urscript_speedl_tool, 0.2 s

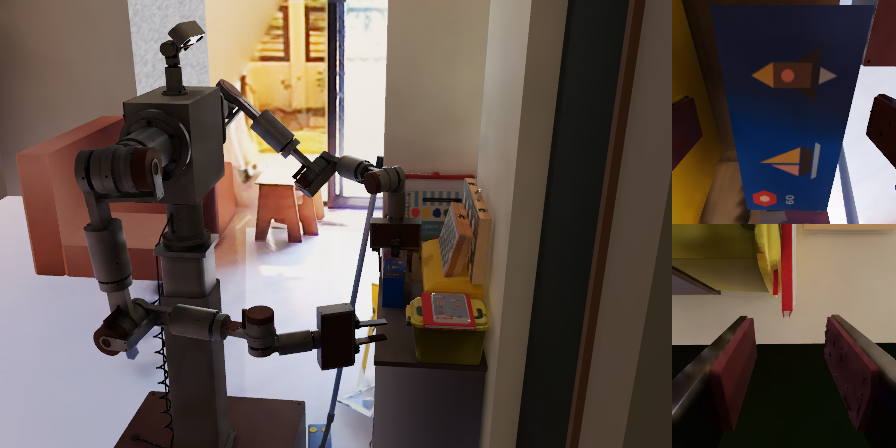R 110 805 1448, 96 0 27, -1 -100 0, 34. L 182 827 1882, 2 100 9, -100 1 10, 84. Camera 945, 0 34 94, 100 0 0

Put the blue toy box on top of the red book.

speedl(in_tool([0.000, 0.000, 0.000, 0.00, 0.00, 0.00]), a=5) # right
rq_move(151) # right
speedl(in_tool([0.006, 0.005, 0.058, -0.02, -0.01, -0.01]), a=5) # left
rq_move(0) # left
